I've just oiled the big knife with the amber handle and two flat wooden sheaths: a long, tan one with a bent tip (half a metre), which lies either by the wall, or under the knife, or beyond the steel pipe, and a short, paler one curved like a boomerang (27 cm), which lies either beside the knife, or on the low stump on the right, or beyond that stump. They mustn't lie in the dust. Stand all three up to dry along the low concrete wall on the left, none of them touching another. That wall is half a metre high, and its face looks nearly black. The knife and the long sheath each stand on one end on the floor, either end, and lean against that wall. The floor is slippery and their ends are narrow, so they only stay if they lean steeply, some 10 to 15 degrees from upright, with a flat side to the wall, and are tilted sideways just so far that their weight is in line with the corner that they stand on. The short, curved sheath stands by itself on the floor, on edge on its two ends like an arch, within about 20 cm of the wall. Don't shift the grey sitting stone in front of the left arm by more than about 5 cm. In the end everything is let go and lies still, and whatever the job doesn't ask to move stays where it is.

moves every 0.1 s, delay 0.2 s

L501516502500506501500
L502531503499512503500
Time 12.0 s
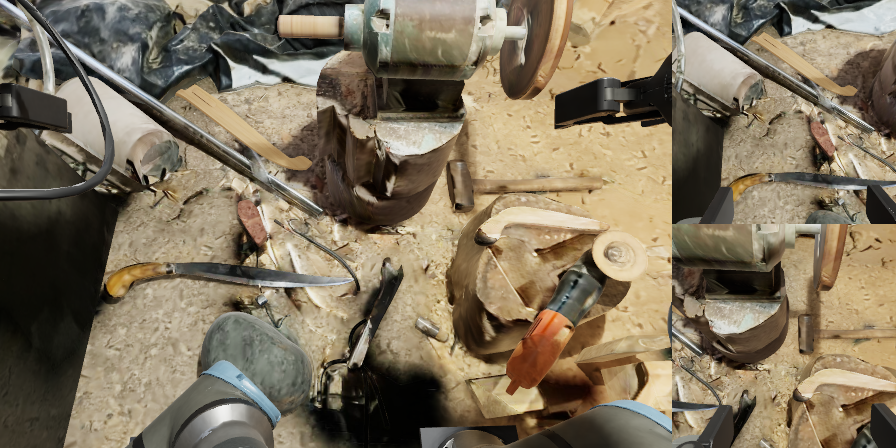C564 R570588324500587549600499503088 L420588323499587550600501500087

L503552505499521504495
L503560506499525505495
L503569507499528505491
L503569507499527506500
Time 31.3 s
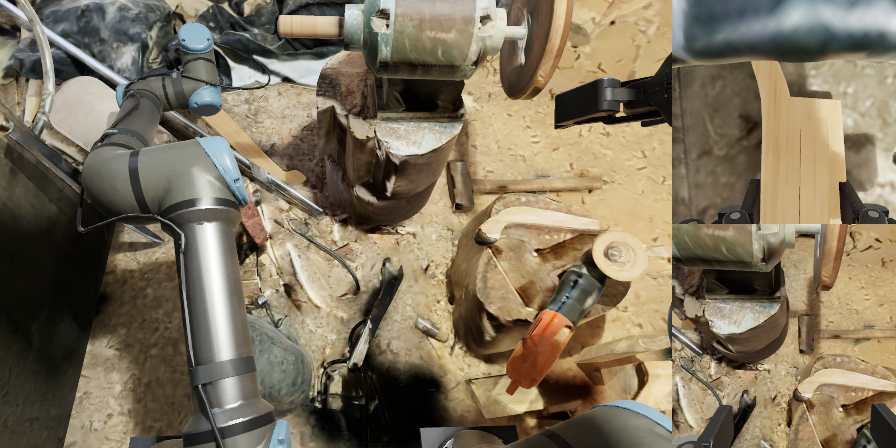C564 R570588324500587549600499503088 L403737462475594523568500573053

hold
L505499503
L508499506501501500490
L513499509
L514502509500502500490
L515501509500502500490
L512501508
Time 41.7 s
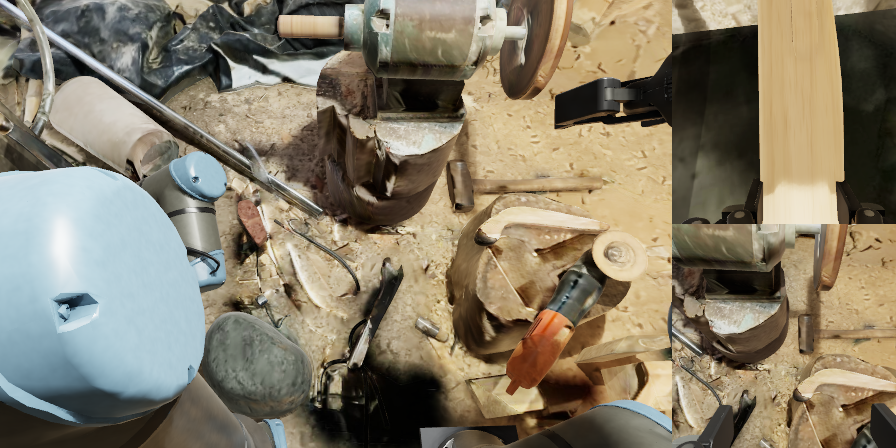C564 R570588324500587549600499503088 L384671321417555491500484401049

L478522499
L485517500
L494508501
L497504501
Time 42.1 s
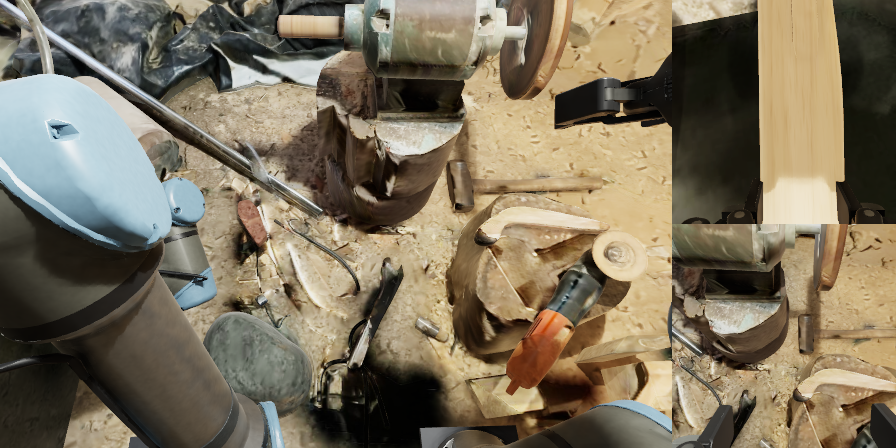C564 R570588324500587549600499503088 L375678320416554491499481402049

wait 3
L500502500
L500503500
L500504500
L500502500
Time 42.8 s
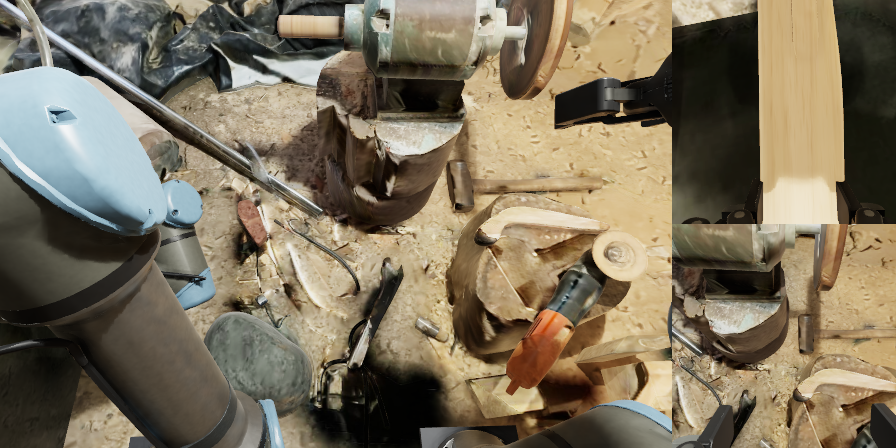C564 R570588324500587549600499503088 L374680320416554491499481402049

L500502500
L500502500
L500503500
L500502500
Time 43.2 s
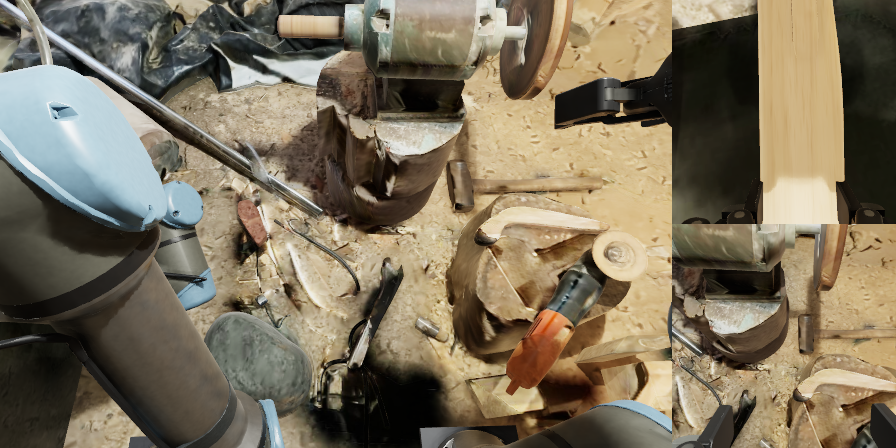C564 R570588324500587549600499503088 L374680320416554491499481402049

L500502500
L500503500
L500503500
L500502500
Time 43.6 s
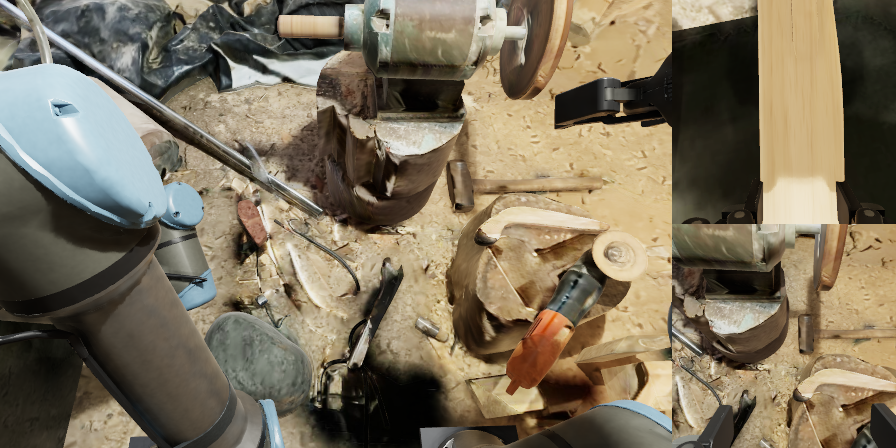C564 R570588324500587549600499503088 L374681320416554491499481402049

L500502500
L500503500
L500503500
L500500500
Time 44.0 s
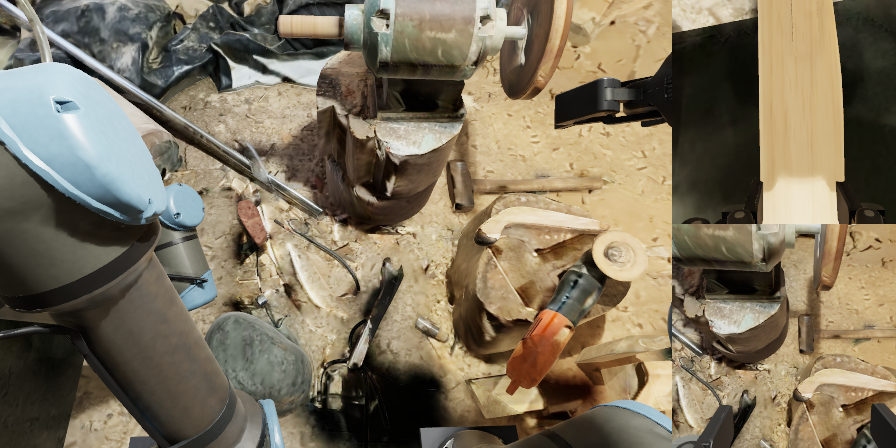C564 R570588324500587549600499503088 L374682320416554491499481402049

hold
L501499500
hold
L500499500500500500522
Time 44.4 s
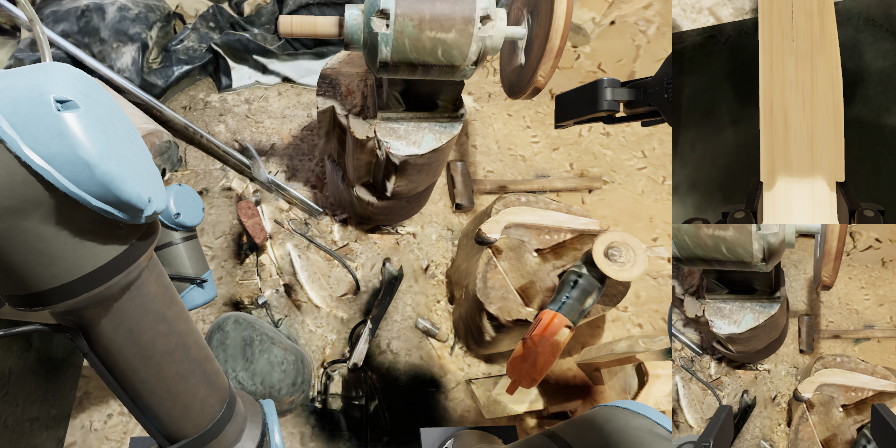C564 R570588324500587549600499503088 L374682320416554491499481402049

L500500500501500500522
L500500500501500500522
L500500500500500500516
hold
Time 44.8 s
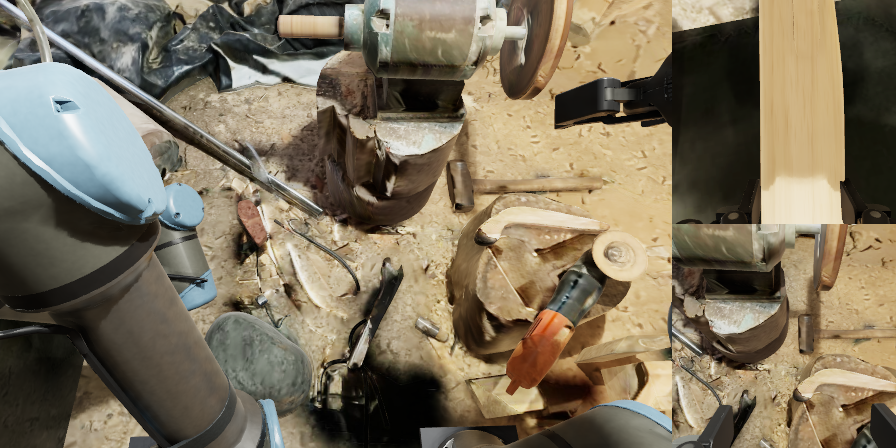C564 R570588324500587549600499503088 L374682320416554491499482402067

hold
hold
hold
R508513503499509501500 L508495500
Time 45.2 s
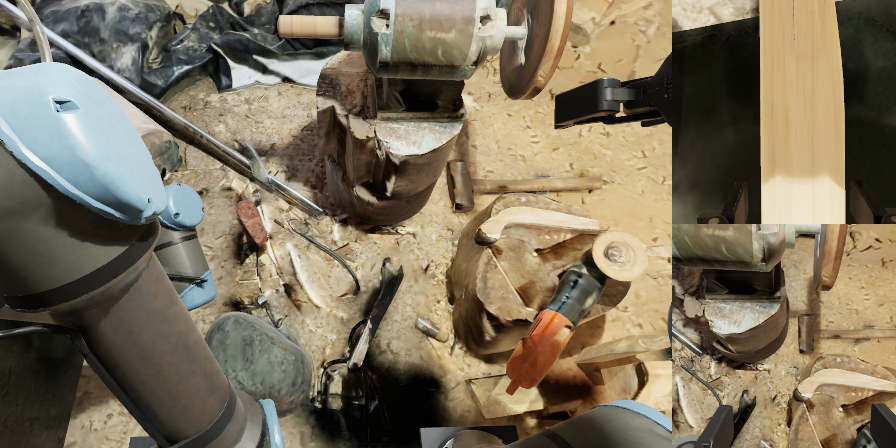C564 R570588324500587549600499503088 L374682320416554491499481402070

R516525506498517503500 L516489501
R527542510497529504494 L528481502502497499500
R532549511496534505494 L534477502502494497500
R535556512495538505490 L536475501505487493500
R536557512495538506500 L534476499506482491500
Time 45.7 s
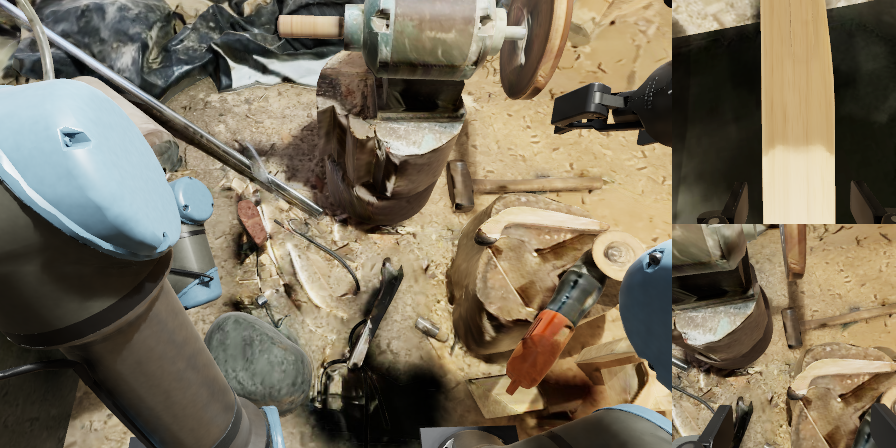C564 R578601327510589545596503473082 L382677320418555488502482402071

R536557512496539505492 L532478497509476488500
R536557512496539505500 L531479496510474486500
R536557512496539505492 L531478495511470483495
R536557512495539506500 L531478494511468482495
